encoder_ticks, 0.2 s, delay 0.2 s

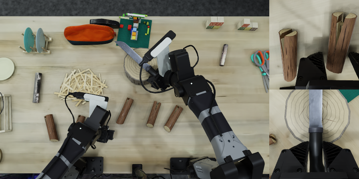R joints 18 96 73 -37 -16 -24, 390 -67 118, 37 41 -83, 73 -68 -1, 29. L joints -29 69 35 -55 0 -18, 145 168 13, 0 0 -100, -19 -98 0, 58. Camera 177 10 870, 19 0 -98, 1 -100 0
2252,3138,2883,1625,1869,1771,29,1712,2834,2449,1417,2043,1843,58

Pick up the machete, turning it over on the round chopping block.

2255,3145,2879,1639,1872,1776,0,1712,2834,2449,1417,2043,1843,57
